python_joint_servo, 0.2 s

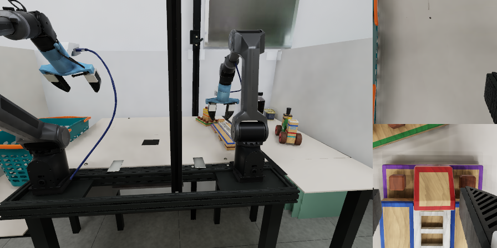R joints -5 104 -72 4 48 -8, 398 -307 60, 25 2 -97, 2 -100 -2, 58. L joints 4 41 -49 -9 61 12, 219 272 237, 67 -7 -74, -9 -100 1, 95. Camera -494 -54 318, 95 -8 -31, -9 -100 0
right.servo_j([-0.090, 1.813, -1.257, 0.065, 0.840, -0.136])
right.gripper.move(0.058)
left.servo_j([0.062, 0.715, -0.847, -0.165, 1.056, 0.209])
left.gripper.move(0.095)

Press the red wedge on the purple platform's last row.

right.servo_j([-0.093, 1.796, -1.285, 0.054, 0.859, -0.131])
right.gripper.move(0.059)
left.gripper.move(0.096)
